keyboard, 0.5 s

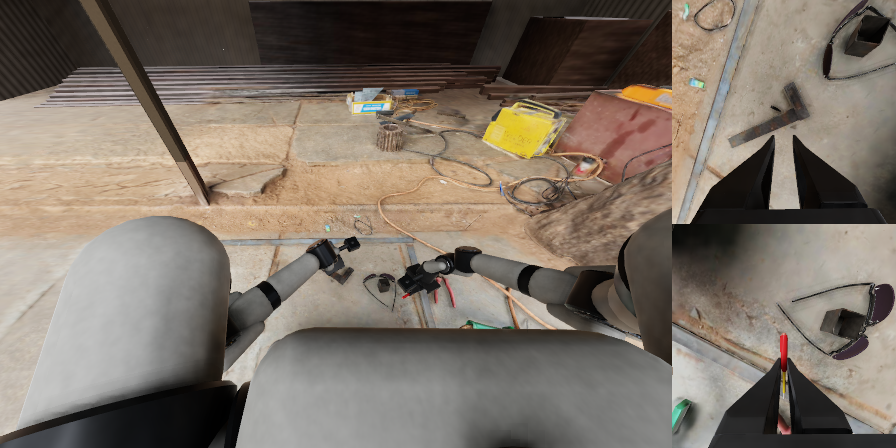R 267 709 352, -27 95 -15, -48 0 88, 7. L -4 658 439, 20 92 34, 45 22 -86, 22. Base. Camera 776, 0 72 70, 100 0 0

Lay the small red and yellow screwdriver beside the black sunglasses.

R> a10 r15 w34 e20 j1 x7
